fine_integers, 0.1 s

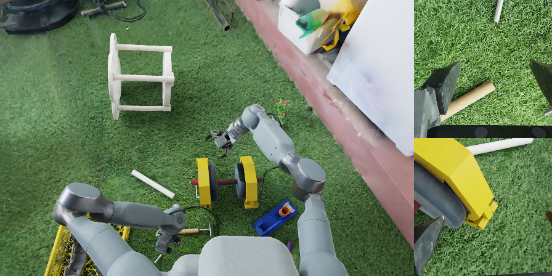R 571 66 262, -19 59 -78, 72 63 30, 100. L 160 259 130, -19 18 -96, 38 92 10, 69. Camera 63 58 1472, 43 2 -90, 3 -100 -1
57062,6568,26164,-9712,-24373,-7042,10017,16004,25862,12980,-5528,-28537,-2145,6937

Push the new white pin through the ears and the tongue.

57064,6552,26147,-9708,-24373,-7041,10111,12162,29526,10559,-7341,-26708,-2177,6952
